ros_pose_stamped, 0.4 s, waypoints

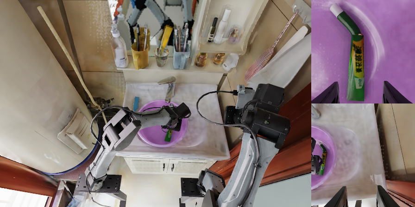R 204 -304 350, 61 -6 -79, -8 -100 1, 32. L 319 -106 24, 33 -9 -94, -20 -98 3, 48. Camera -121 -35 873, 57 3 -82, 4 -100 -1
right_pose: {position: {x: 0.2040, y: -0.3045, z: 0.3500}, orientation: {x: 0.945, y: -0.038, z: 0.323, w: 0.018}}
right_gripper: {position: 0.0316}
left_pose: {position: {x: 0.3190, y: -0.1062, z: 0.0238}, orientation: {x: 0.980, y: -0.097, z: 0.171, w: 0.031}}
left_gripper: {position: 0.0478}

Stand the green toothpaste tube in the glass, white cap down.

right_pose: {position: {x: 0.2041, y: -0.3045, z: 0.3499}, orientation: {x: 0.945, y: -0.038, z: 0.323, w: 0.018}}
right_gripper: {position: 0.0323}
left_pose: {position: {x: 0.3730, y: -0.1102, z: -0.0657}, orientation: {x: 0.979, y: -0.104, z: 0.175, w: 0.031}}
left_gripper: {position: 0.0447}
